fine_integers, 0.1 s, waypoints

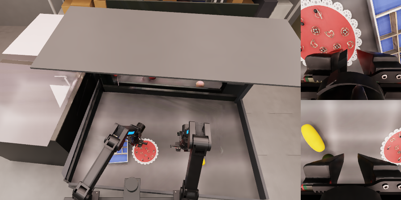R 298 -290 194, -2 0 -100, 1 100 0, 29. L 388 25 48, -2 0 -100, 28 96 -1, 29. Camera -93 -47 1344, 57 -2 -82, -1 -100 2
29836,-28951,19436,-193,-31201,12,2931,38820,2487,4838,-4451,-30883,88,2889

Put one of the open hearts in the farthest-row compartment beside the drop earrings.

29751,-28937,19408,-182,-31197,-13,3050,38577,2164,4041,-4107,-30973,-125,2961
